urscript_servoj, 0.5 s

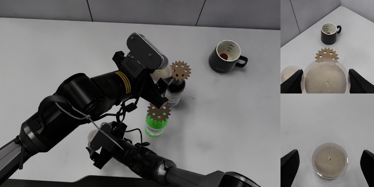R joints 63 120 -61 1 -12 -2, 232 141 62, 34 68 -64, 89 -45 0, 77. L joints -46 92 -91 0 41 1, 340 -24 342, 54 -56 -63, -71 -70 1, 56. Camera 96 -1 865, 34 2 -94, 7 -100 0
servoj([1.1048, 2.1014, -1.0609, 0.0110, -0.2177, -0.0386]) # right
rq_move(58) # right
servoj([-0.8031, 1.6072, -1.5858, 0.0035, 0.7222, 0.0123]) # left
rq_move(112) # left

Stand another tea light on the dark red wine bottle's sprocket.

servoj([1.1009, 2.2272, -1.1000, -0.0047, -0.3042, -0.0283]) # right
rq_move(54) # right
servoj([-0.8084, 1.8647, -1.8421, 0.0105, 0.7355, 0.0039]) # left
rq_move(217) # left
